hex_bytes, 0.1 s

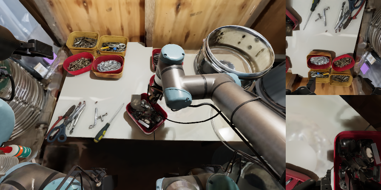R 83 655 307, -5 100 -4, -76 -6 -65, 31. L -304 340 298, 0 88 48, -100 0 -1, 87. Camera 762, 2 89 45, 100 -2 0

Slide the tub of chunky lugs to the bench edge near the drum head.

8027FA8207F48117ECA80800800800800800800014
